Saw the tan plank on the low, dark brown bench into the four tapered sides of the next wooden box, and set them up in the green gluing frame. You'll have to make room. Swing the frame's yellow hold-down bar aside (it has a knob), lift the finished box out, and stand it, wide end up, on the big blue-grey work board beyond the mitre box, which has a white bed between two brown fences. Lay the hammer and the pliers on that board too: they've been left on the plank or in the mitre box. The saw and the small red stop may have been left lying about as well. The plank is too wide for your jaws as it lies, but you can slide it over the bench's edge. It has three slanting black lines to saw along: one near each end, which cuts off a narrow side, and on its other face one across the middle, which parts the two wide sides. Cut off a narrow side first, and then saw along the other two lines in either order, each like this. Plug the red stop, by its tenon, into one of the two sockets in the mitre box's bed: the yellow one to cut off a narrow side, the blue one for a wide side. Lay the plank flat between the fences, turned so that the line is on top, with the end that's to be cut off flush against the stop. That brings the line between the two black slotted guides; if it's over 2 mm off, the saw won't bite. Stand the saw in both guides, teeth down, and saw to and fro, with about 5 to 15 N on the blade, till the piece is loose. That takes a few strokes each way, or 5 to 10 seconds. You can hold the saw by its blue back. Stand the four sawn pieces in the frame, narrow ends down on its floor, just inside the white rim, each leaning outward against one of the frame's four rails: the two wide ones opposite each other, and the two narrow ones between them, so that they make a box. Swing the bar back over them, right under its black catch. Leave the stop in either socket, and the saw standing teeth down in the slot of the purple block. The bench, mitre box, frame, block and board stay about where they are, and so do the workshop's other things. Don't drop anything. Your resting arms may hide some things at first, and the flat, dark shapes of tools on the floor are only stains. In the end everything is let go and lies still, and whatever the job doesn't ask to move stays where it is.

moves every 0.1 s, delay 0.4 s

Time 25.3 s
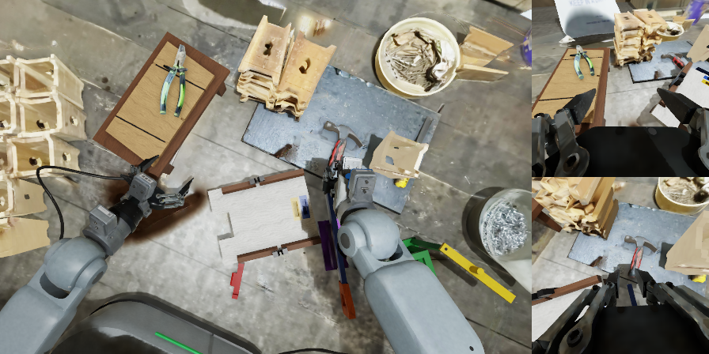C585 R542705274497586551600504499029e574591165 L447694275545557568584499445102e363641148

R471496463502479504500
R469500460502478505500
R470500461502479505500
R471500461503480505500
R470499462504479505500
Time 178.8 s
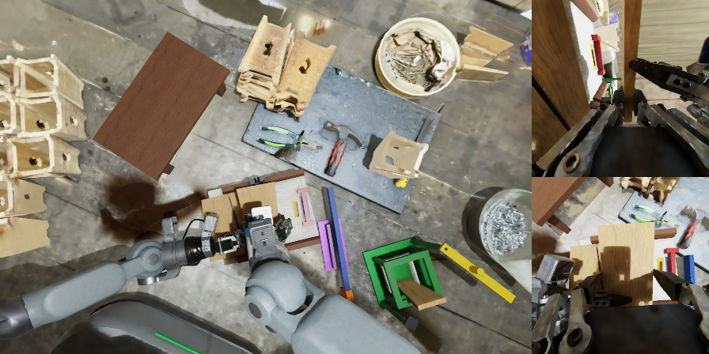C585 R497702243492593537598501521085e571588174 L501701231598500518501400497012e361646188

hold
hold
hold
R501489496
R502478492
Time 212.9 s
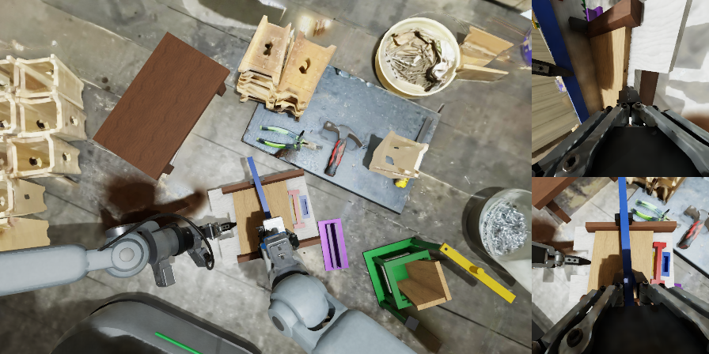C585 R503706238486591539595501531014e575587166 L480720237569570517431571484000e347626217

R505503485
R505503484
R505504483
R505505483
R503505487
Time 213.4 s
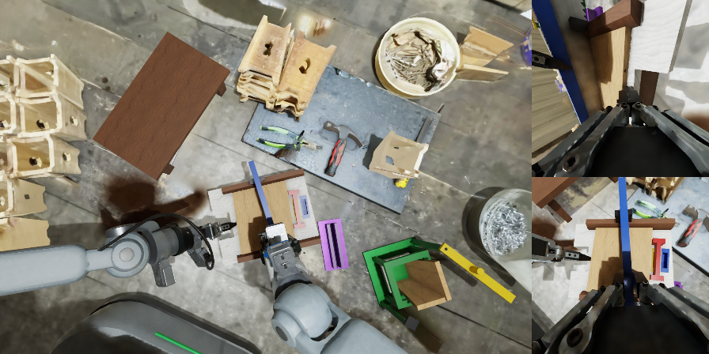C585 R504706235486590541595501531014e577585163 L480720237569570517431571484000e347626217

R502505491
R502505493
R502504493
R502504493
R502505493
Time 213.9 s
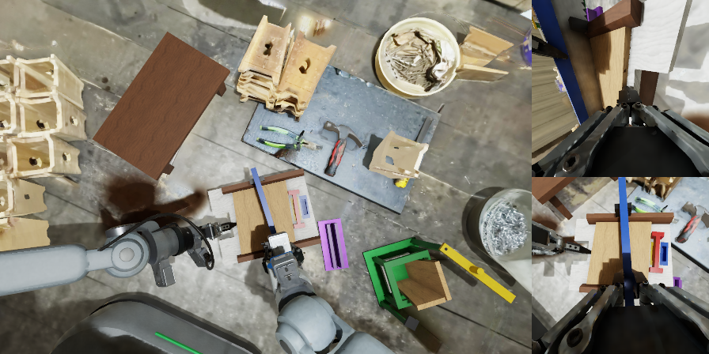C585 R505705231486590541595501531014e578585160 L480720237569570517431571484000e347626217

R502505494
R502504494
R502504494
R502505494
R502505494
R502504494
R502504494
R501502498500500500490 L494495499
R499499503501500500490 L489489498
R498499507 L487487497
R497499511 L489486496
R496499514 L494491497
R496499514 L499496499
R496499514
R496499515
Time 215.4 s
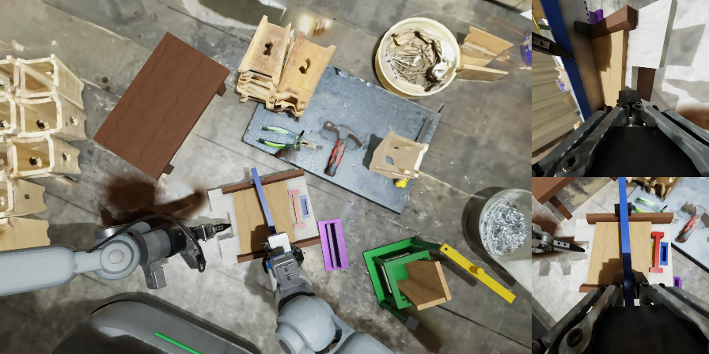C585 R505705231486590541595501531014e578585160 L476717237569571517431571484000e344623217

R496499515
R496498515
R498500507
R501502500
R502502494
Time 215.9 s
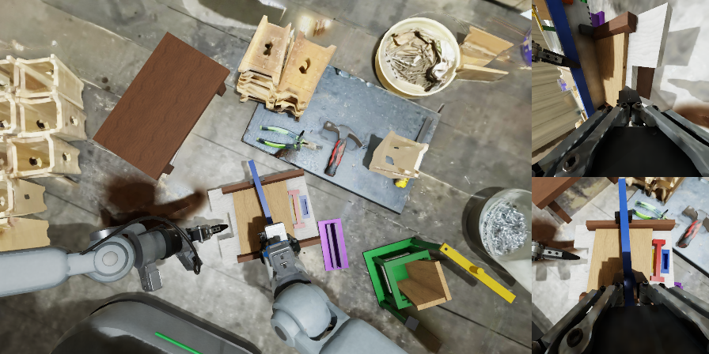C585 R504706236486590541595501531014e576586164 L475715236569570517431571484000e342621217

R503502490
R505502486e504503486
R505503485e505503485
R505503485
R504504484
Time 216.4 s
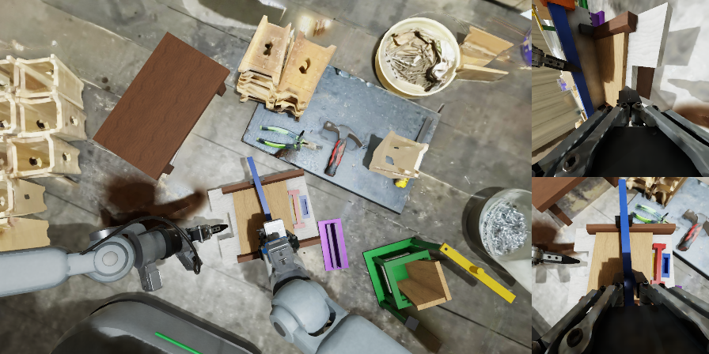C585 R503706238486589542595501531014e576586165 L475715236569570517431571484000e342621216

R505504484
R503500488
R501499493
R500499498
hold
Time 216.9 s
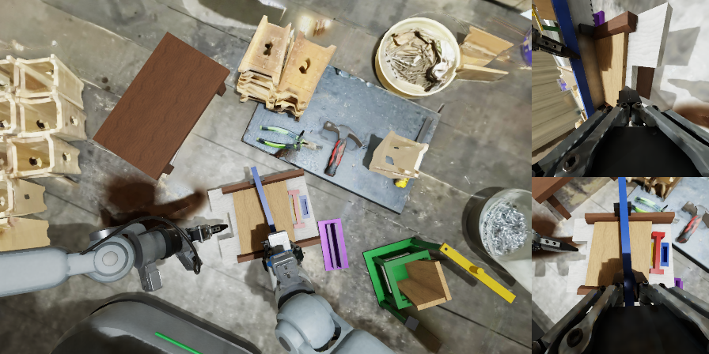C585 R506707231486590542595501531014e578587159 L475715236569570517431571484000e342621216

hold
R499488501 L495502500502501493536
R499478501 L491503501504501485536
R498467504 L477513501505500478529
R497462507 L475514502506500473510
R497473508503500501490 L475518501504499484500
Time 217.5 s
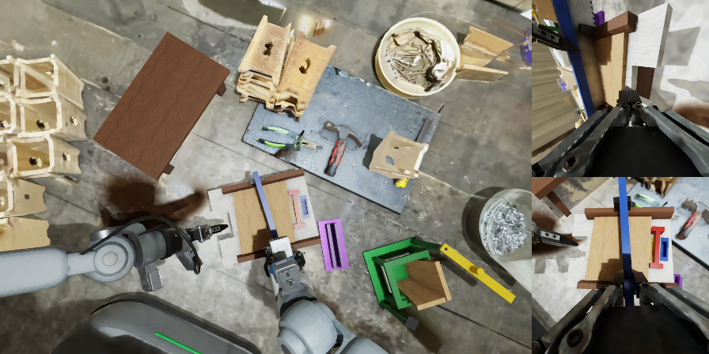C585 R506707228486590541595501531014e579586156 L476714237571568517434573485003e342621216

R514484504503501500490 L476518501505499483500
R532490499502503500490 L480509502507500471500
R548496496501505500490 L473521501505500477500
R554502494501506500490 L475522503505499484500
R559509494501507499490 L486514504503499492500
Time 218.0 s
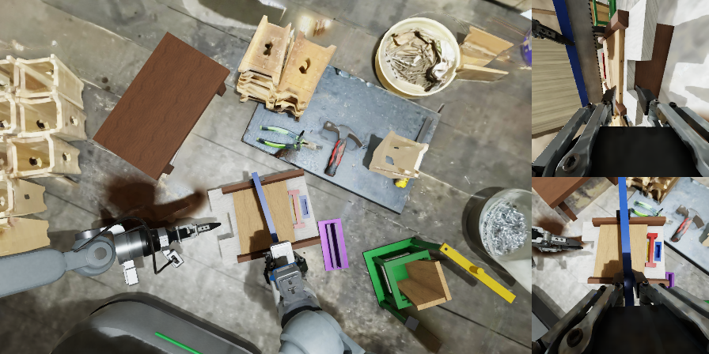C585 R507696227486590541595501530014e581580151 L469715238592533522468594493035e340624209

R557511495501506499490 L495510503
R549520497501505499490 L498502502
R545529499501505499490e499509491
R536541498501504499490e498517502
R533548498501504499490
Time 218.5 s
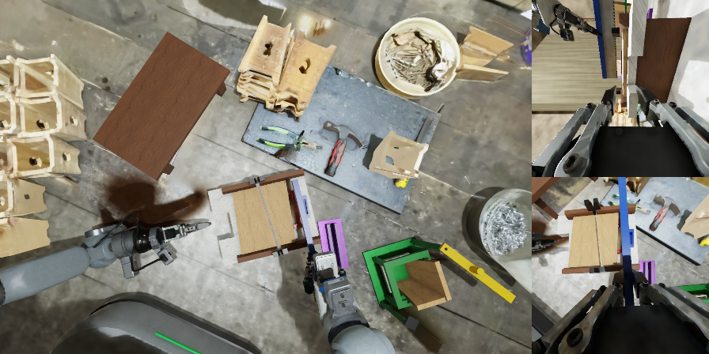C585 R530698221489590541597502522014e583575135 L461719238597500524500600500035e353638203

R523539500
R519528501
R510512504
R505502505
R501497506
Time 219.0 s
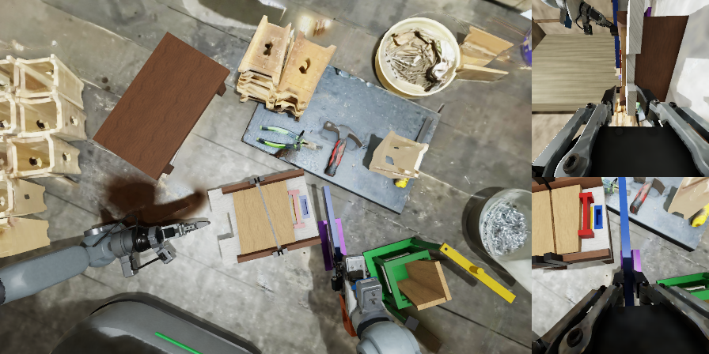C585 R548717218492590542599501516014e582580133 L461719238597500524500600500035e353638203

R500497507
R500497506
R500497506
R500497506
R500497506
R500497506
R500497505
R500498504
R500499503
R500499503
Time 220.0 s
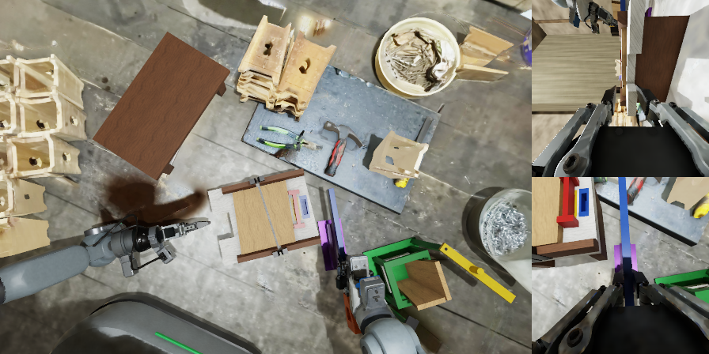C585 R551722217493590542599501515014e582582135 L461719238597500523500600500035e353638203

R501499503
R501499502
hold
hold
hold
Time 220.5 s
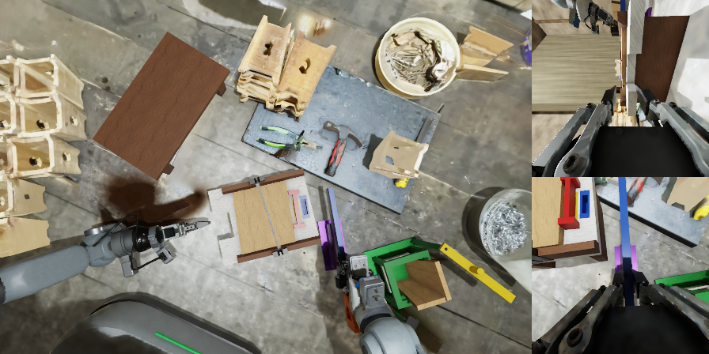C585 R551722217493590543599501515014e582583136 L461719238597500523500600500035e353638203

hold
R500507502
R500515503
R500521500
R501523498
R502519498
R501516497
R501509498499501500523
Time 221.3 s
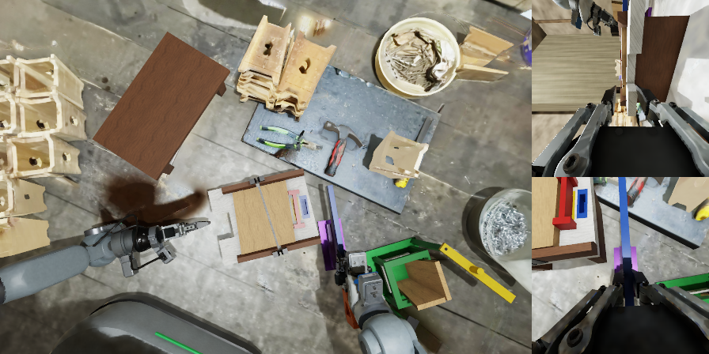C585 R551725219493590544599501516014e581585138 L461719238597500523500600500035e353638203

R500504498499501500523
R501501498500500500520
R500501498500500500507
R500502497
R501502496
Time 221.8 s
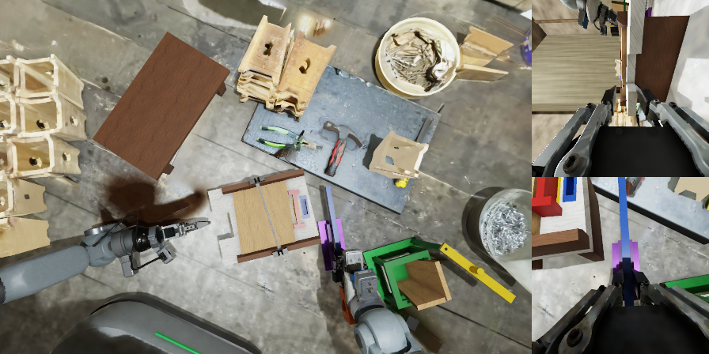C585 R551732219493590543599501515023e580589142 L461719238597500523500600500035e353638203

R501502496
R501502497
R501502497
R501502497
R501502497
R501502497
R500501497
R500501498
R500501498
R500501498
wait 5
R501484492
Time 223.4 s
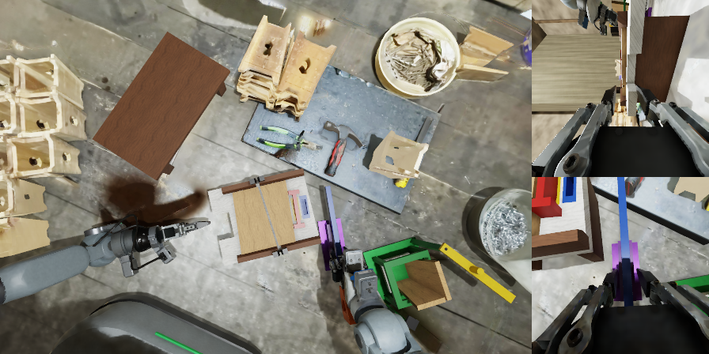C585 R551732219493590544599501515036e580588141 L461719238597500523500600500035e353638203

R503467484
R490457496500500501500
R474456510499498502500
R461459524500497504540
R459463529500498504540e500499505
R453478532499497503540e498510520
R448490534499496504536
R446500532498496504524
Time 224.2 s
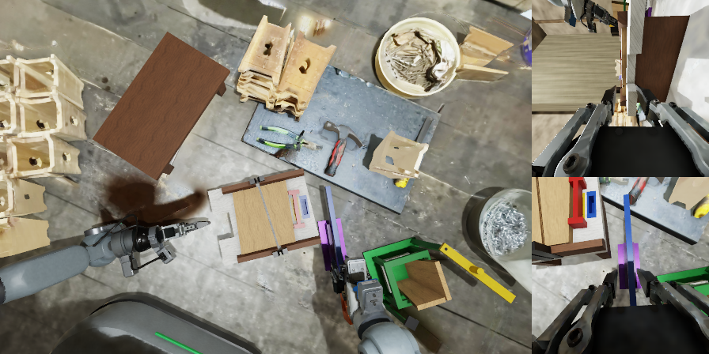C585 R547717216492591541599502515041e582581134 L461719238597500523500600500035e353638203

R451504533498497503513
R451506534498497504500
R452506533498497504500
R464505527499498502500
R474503520499498501500
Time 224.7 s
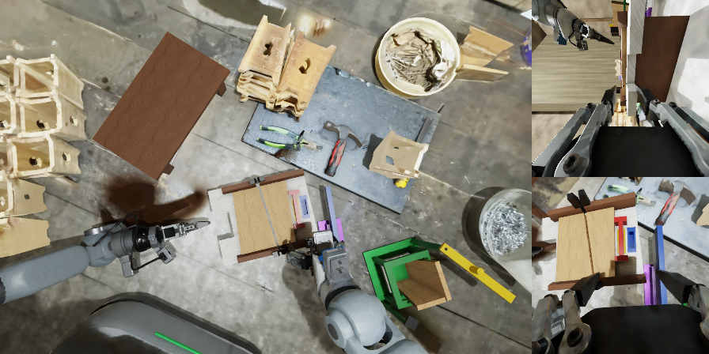C585 R524710231484591537598509519098e580586147 L461719238597500523500600500035e353638203

R489502510
R497500505
hold
hold
hold
